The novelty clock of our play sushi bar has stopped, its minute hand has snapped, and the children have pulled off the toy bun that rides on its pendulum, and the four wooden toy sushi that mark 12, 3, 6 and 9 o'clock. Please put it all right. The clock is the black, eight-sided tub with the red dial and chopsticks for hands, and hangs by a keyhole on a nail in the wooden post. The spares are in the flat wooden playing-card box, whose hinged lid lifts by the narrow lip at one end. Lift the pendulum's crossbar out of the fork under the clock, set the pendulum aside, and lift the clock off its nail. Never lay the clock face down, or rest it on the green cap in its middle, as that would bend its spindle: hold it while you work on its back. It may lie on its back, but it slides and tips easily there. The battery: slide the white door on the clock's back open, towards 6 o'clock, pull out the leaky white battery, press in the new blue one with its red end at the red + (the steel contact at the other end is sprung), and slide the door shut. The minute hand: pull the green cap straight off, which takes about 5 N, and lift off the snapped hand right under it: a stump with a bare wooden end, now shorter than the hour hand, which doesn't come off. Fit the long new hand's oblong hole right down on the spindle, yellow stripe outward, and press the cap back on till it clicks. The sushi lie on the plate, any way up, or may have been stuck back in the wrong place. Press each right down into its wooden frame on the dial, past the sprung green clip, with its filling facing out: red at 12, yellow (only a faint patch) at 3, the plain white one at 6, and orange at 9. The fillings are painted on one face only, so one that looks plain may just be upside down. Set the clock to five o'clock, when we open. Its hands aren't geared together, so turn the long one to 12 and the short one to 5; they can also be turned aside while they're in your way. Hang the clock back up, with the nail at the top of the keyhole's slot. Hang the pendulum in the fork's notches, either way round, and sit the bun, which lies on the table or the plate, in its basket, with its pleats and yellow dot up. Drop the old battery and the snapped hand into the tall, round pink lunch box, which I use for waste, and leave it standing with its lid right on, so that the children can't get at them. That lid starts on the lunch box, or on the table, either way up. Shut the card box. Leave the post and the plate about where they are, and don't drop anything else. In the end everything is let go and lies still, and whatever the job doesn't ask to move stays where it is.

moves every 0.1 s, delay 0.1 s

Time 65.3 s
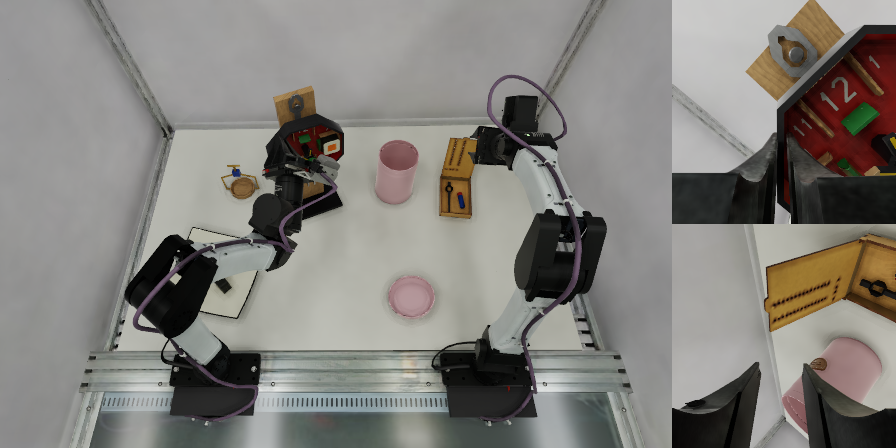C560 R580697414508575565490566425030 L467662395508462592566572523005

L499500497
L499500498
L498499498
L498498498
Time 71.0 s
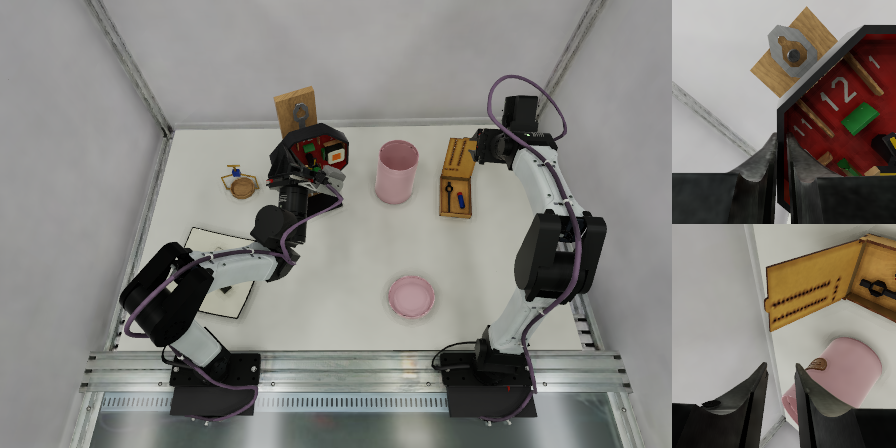C560 R580697414508575565490566425019 L471661386509462592566572522005

L506493476491505491496
L505495478486508488496
L507500481481510485496
R500493493 L512510487478512486496
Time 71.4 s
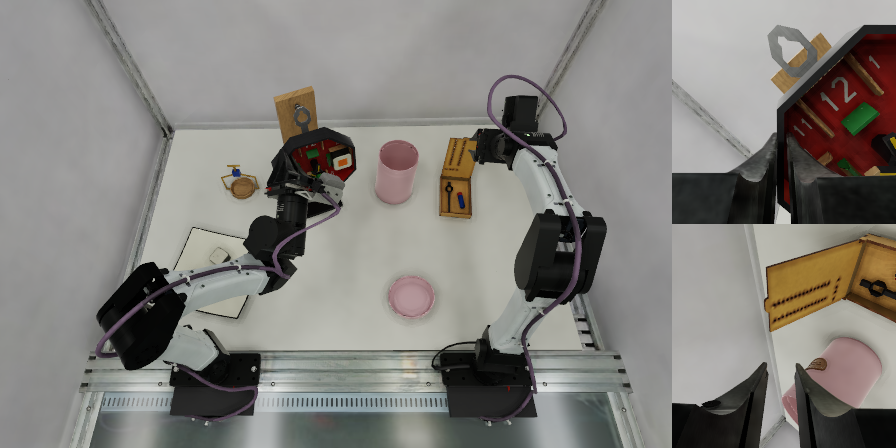C560 R580697414508575565490566425019 L471653376511464593576563515005

R500485486 L516519493475513487496
R496473478501498499500 L518520497474514488496
R492461472503496499500 L518516498475513487496
R491462475503495498500 L515511498480511488496
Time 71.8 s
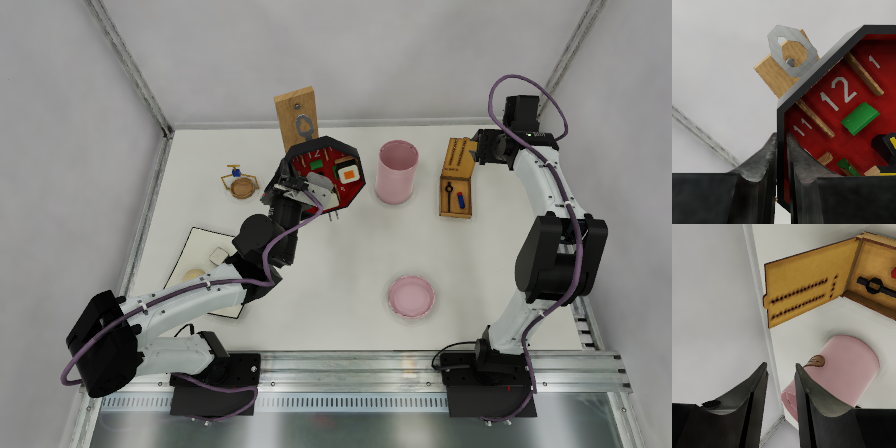C560 R579694412508575565490566425019 L472655372517479596583555497005

R487461476505492497500 L516508498483510488496
R482464478505489496500 L516508498485510489496
R477460478506487495500 L516507498485511489496
R478464482506488496500 L513502499488509490496
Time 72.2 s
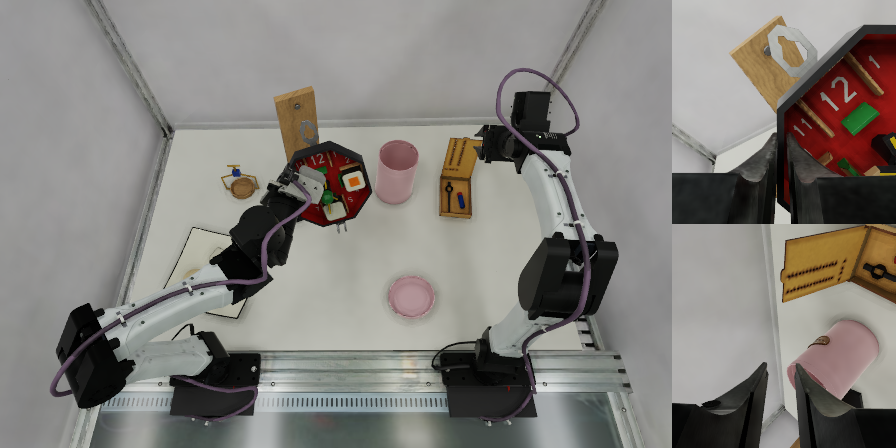C560 R577683406507571570496570429019 L475658371524492597587545482005

R476459481508487495500 L512499498488509488496
R475457481509486494500 L511497498488509487496
R472455479510484494500 L510497498486509486496
R477460482508486495500 L507496500489506488496
